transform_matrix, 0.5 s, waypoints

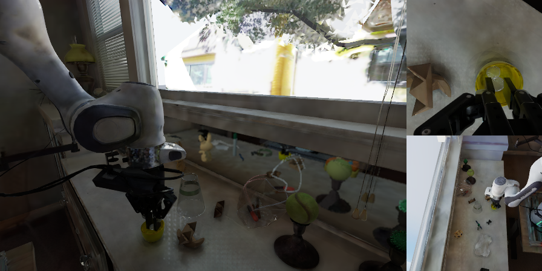R 386 -38 41, 0 -1 -100, -50 87 -1, 18. Camera 208 -444 396, 63 72 -28, 75 -66 -2
matrix: -0.866 -0.501 -0.005 0.386 -0.501 0.866 -0.013 -0.038 0.010 -0.009 -1.000 0.041; gripper: 0.018

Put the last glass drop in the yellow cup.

matrix: -0.866 -0.500 -0.002 0.383 -0.500 0.866 0.003 -0.037 0.000 0.003 -1.000 0.040; gripper: 0.033
